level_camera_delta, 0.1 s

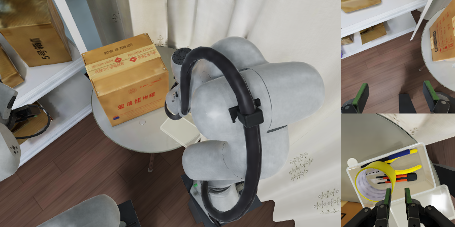R 94 954 549, 17 98 12, 55 1 -84, 28. L -442 661 312, -20 88 42, 91 1 41, 91. Camera 1055, 0 89 45, 100 0 0

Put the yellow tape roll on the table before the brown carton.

R499501513500501498499
